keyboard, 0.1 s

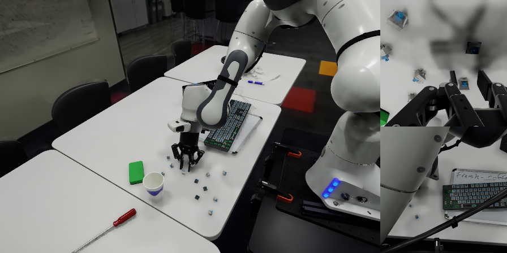R -32 671 604, -13 94 -32, 93 0 -38, 34. Camera 689, -1 60 80, 100 2 0

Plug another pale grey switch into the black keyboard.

> d1 x3
